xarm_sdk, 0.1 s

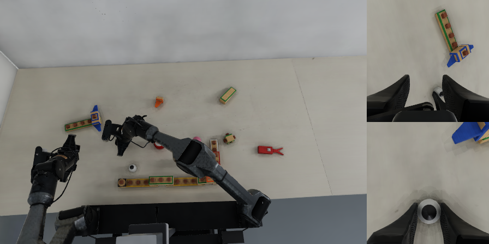R 314 207 18, 6 45 -89, 99 -16 -1, 30. L 225 337 152, 50 8 -86, 85 -26 46, 45. Camera -40 -48 1013, 40 -3 -92, -5 -100 1
right.set_servo_cartesian([314.3, 206.8, 18.4, -179.2, -27.0, 80.5])
right.set_gripper_position(256)
left.set_servo_cartesian([225.1, 336.6, 152.1, 151.8, -11.6, 79.1])
left.set_gripper_position(381)

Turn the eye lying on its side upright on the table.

right.set_servo_cartesian([318.2, 204.9, 17.8, -179.5, -27.3, 80.0])
right.set_gripper_position(3)
left.set_servo_cartesian([225.1, 336.6, 152.1, 151.9, -11.6, 79.1])
left.set_gripper_position(385)
